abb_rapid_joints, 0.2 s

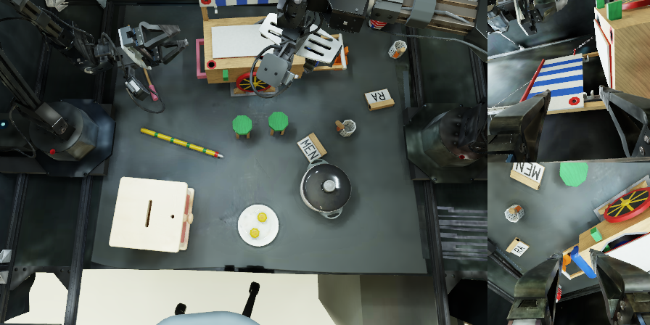R joints -17 15 -11 0 93 -74, 118 -80 196, -3 -13 -99, 51 85 -13, 31. L joints 64 14 69 53 -94 96, 196 184 173, 17 -98 12, 21 -9 -97, 59. Camera -239 26 818, 22 1 -97, 2 -100 -1
T_ROB_R: MoveAbsJ [-16.9,15.5,-11.1,0.0,92.7,-74.4], vmax, fine, tool0;
T_ROB_R: g_MoveTo 30.9;
T_ROB_L: MoveAbsJ [63.8,14.4,68.7,53.4,-93.5,95.8], vmax, fine, tool0;
T_ROB_L: g_MoveTo 58.7;

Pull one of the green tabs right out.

T_ROB_R: MoveAbsJ [-15.6,14.5,-8.8,-2.4,89.8,-80.3], vmax, fine, tool0;
T_ROB_R: g_MoveTo 29.6;
T_ROB_L: MoveAbsJ [68.3,20.2,72.2,54.2,-94.4,96.2], vmax, fine, tool0;
T_ROB_L: g_MoveTo 59.6;
